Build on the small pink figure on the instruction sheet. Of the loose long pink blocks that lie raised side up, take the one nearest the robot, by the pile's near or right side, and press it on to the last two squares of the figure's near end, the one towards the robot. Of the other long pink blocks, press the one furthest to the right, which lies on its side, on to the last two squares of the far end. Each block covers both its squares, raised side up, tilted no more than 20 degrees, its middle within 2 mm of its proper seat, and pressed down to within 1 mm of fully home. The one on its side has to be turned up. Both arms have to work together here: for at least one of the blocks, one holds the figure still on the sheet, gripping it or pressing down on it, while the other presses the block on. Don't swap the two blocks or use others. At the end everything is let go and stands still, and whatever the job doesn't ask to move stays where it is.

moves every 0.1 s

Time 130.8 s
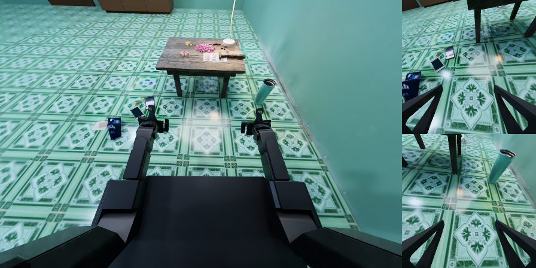C560 R575634348509556582599486499099e580607232 L440630350491554584599516500099e432607232

R500493503500498500494 L500491504500503500494
R500484507500496500494 L501480509500506500493
R500478510501495500490 L499472512501507500487
R504469515503495499493 L497463516504507501492
R503468514503495499490 L501463513504508501487
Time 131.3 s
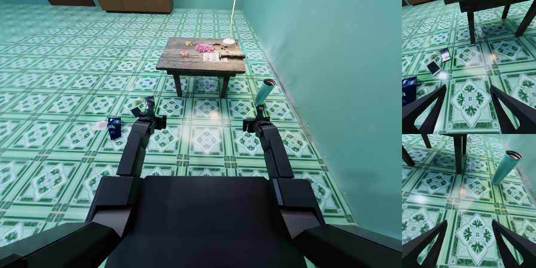C560 R574630350503559581599488506085e583606234 L441625352501557582598514489083e427605235

R501471512502495499494 L504470508503508500492
R498474508502493499491 L508473502503512500489
R495474507502492500494 L513475498502516499494
R491476503502489499492 L513477493502517500490
R485476502502486499495 L517478491502518501494
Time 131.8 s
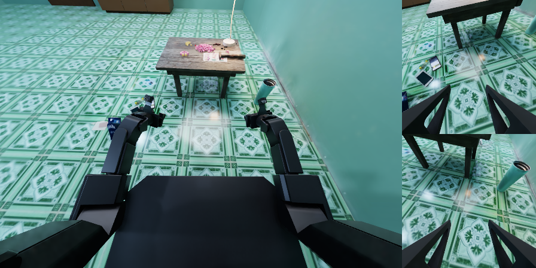C560 R570622352490560580597489521071e588604237 L447617350523557579594510466065e419601236

R483478499501485499492 L521480489501519500490
R482478498501486500495 L522482489501519500494
R480479497501486500493 L520482490502518501490
R479479497501485499500 L521482489502518500494
R479479498501485499493 L522482488501519500490
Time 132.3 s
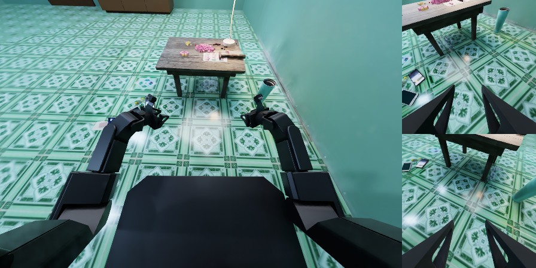C560 R560616349469561573589492545060e594601240 L457611343548556567578506438050e410596238

R481479498501486499495 L521483488501518500494
R480480497501486500492 L520483489501518500489
R479481496501485500495 L521486488500518500493
R480482496500485499493 L520488489500518500490
R481482497500486499500 L520488488500518499494
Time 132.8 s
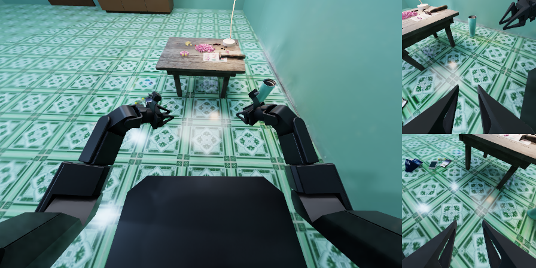C560 R549608346451561561575495566048e599597246 L469603336569553548555504416034e405591244

R481483497500486499493 L517491488499518500490
R481486496500485500495 L517492488499518501494
R482486496500486500492 L517491489500517500490
R484490497499487499495 L518491488499517500494
R482490496499486499493 L518493487499518500490
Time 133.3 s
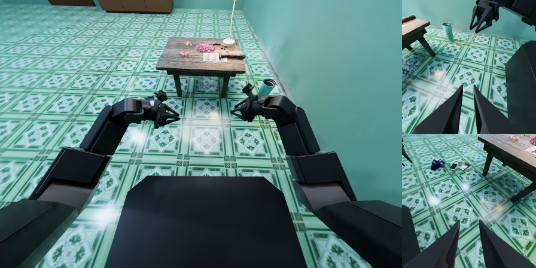C560 R538601342435560546556497583036e601593254 L479598328583552523526502403018e402586253

R482489496498486499500 L517492489499518500494
R492494500499492499500 L509496495499510501500
R494495501500493499495 L507498496500508502495
R492496497499492499495 L509497491499510501495
R490494498499492499500 L511495492499511500500
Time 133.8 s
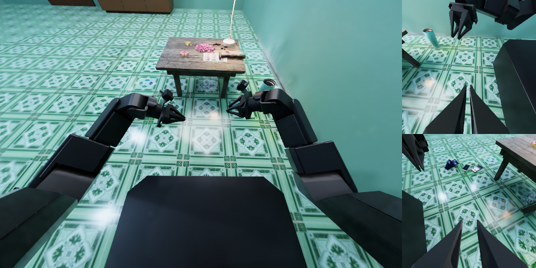C560 R531597340428561534541498591027e601590261 L485595323586550505505501400006e402582262

R495494501500495499500 L505497498500507501500
R496498500499496499495 L504499498499505501494
R496499499499496499495 L506498495499506500494
R496497500500495499500 L506497496500506500500
R495496500500495500500 L506497497500506500500
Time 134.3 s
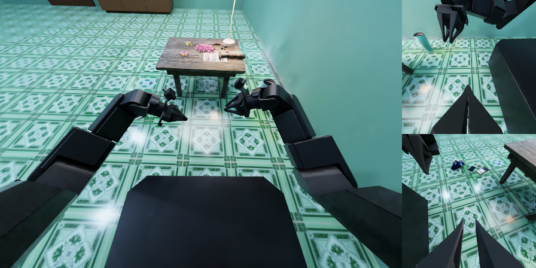C560 R528595339425561527534499594022e601588264 L488593321587550496495501400000e403579266

R496497501500496499500 L506498496499506500500
R495497500499496499500 L506498497499506501500
R496497500499497499500 L504498498500504501500
R498498501 L502499500
hold
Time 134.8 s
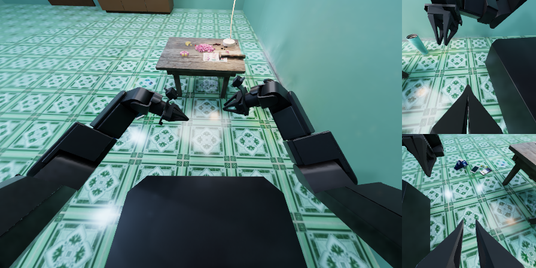C560 R526594339425561523529500596022e601586267 L489593320586550491489500401000e403577269

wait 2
B505500500
B510500500
B515500500
B519500500
B520499500
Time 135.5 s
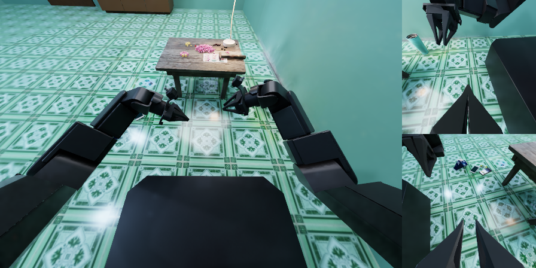C560 R528594338425562523529500596022e602586267 L491593319586550490489500401000e404577269

B521499501
B521499500
B521499500
B521499500
B521499500
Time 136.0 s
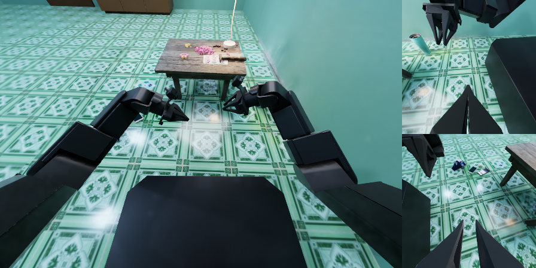C560 R521596340425562524530500595022e595588268 L484595321586551490488500401000e397579271

B521499500
B521499500
B521499500
B521499500
B521499500
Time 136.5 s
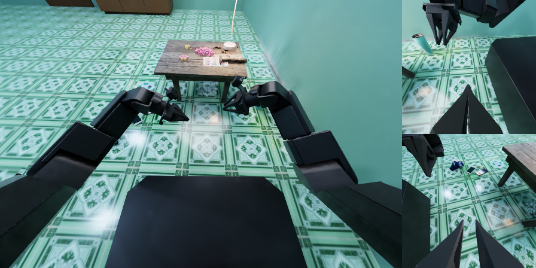C559 R531591339425562524530500595022e605582267 L493589320586551490488500401000e407573271

B520499500
B520499500
B520499500
B521499500
B521499500
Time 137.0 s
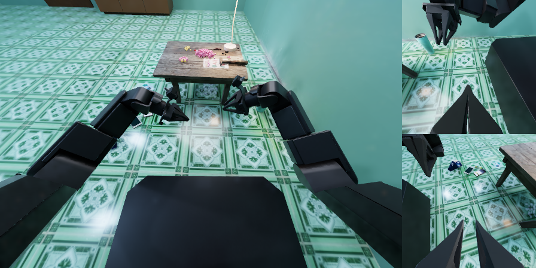C559 R526592341425562523529500596022e601584269 L489591322586551490489500401000e403575272

B521499500
B521499500
B521499500
B521498500
B521498500
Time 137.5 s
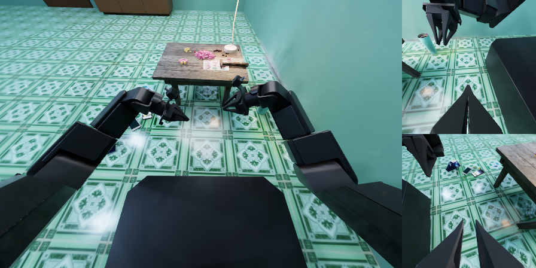C559 R528590340425562523529500596022e603582268 L491589321586551490489500401000e405573270

B521498500
B521499500
B521499500
B520499500
B520499500
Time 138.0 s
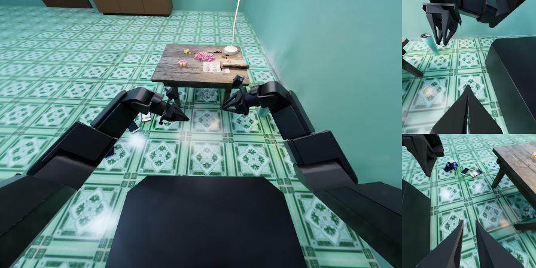C559 R525593338425562524530500595022e599585266 L488592319586551490488500401000e401576269

B520499500
B521499500
B521499500
B521499500
B521499500
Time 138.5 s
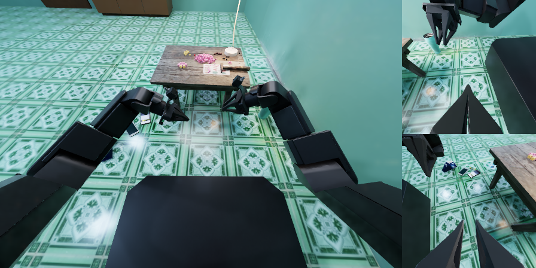C560 R525594345425562524530500596022e599586273 L488593326586551490488500401000e401577276

B521499500
B521499500
B521498500
B521498500
B521498500
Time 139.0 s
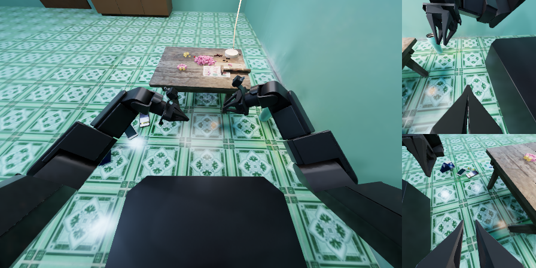C559 R526595341425562524530500595022e600587269 L488594322586551489488500401000e402578273

B521499500
B521499500
B521499500
B520499500
B520499500
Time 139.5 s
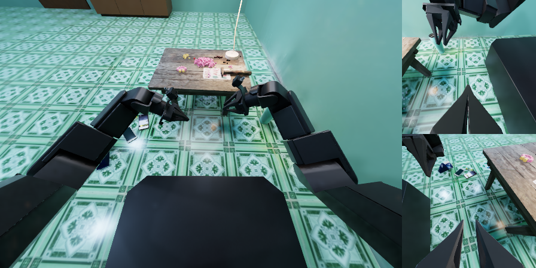C560 R525595335425562523529500596022e600587263 L488594316586551491489500401000e402578265

B520499500
B521499500
B521499500
B521499500
B521499500
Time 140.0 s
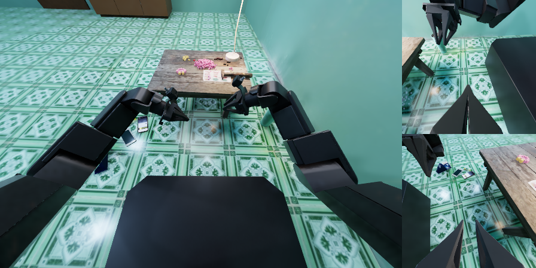C560 R522594336425562524530500595022e596586263 L485593317586551490488500401000e398577267

B521499500
B521499500
B521498500
B521498500
B521498500
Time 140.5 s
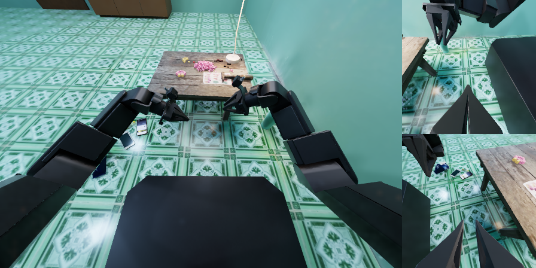C560 R525594337425562524530500595022e600586265 L488593318586551490488500401000e401577268

B521499500
B520499500
B520499500
B520499500
B521499500
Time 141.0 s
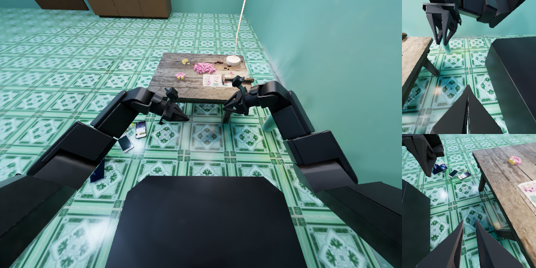C560 R526593339425562523529500596022e601584267 L489591320586551490489500401000e403575269

B521499500
B521499500
B521499500
B521499500
B521499500
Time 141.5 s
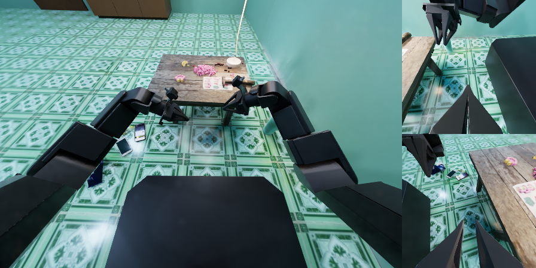C560 R527593339425562524530500595022e601585266 L489592320586551489488500401000e402576271

B521499500
B521499500
B521498500
B521498500
B521498500
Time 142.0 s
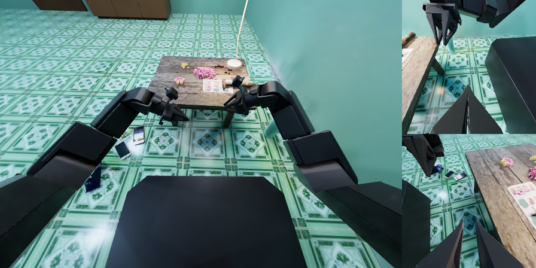C560 R523593344425562522528500596022e599585273 L486592324586551491490500401000e401576273

B520499500
B520499500
B520499500
B521499500
B521499500
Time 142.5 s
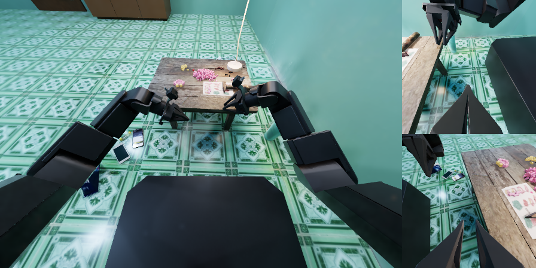C560 R526595341425562523529500596022e601587269 L489594322586551490489500401000e403578271

B521499500
B521499500
B521499500
B521499500
B521499500
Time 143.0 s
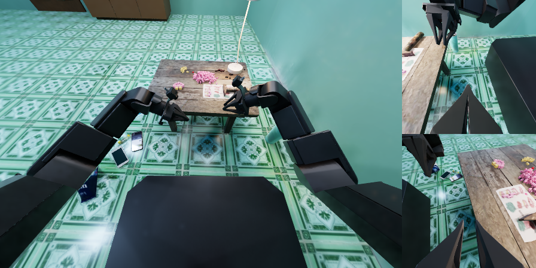C560 R528594340425562523529500596022e603586268 L491592321586551491489500401000e405577270

B521499500
B521499500
B521498500
B521498500
B520498500
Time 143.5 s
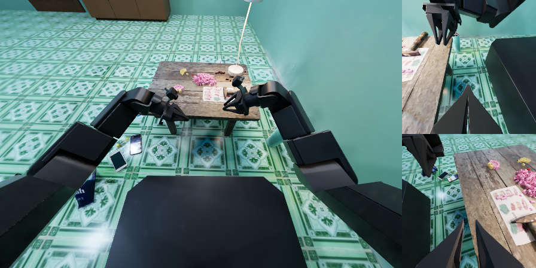C560 R527592338425562524530500595022e601584266 L489591319586551490488500401000e402575270

B520499500
B520499500
B521499501
B521499500
B521499500
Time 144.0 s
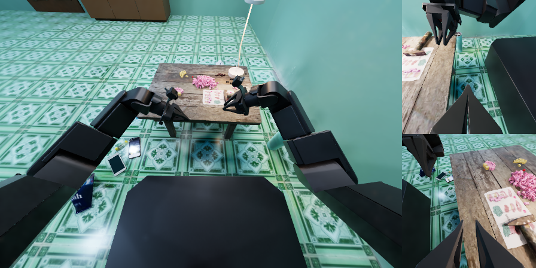C560 R525593339424562522527500596022e601585269 L488592319586551492491500400000e403576268

B521499500
B521499500
B521499500
B521499500
B521499500
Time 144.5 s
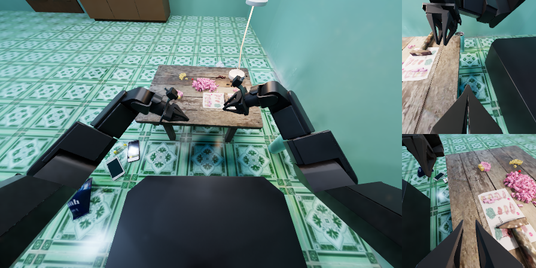C559 R525594340425562524530500595022e600586267 L488593321586551490488500401000e401577271

B521499500
B521498500
B520498500
B520498500
B520499500
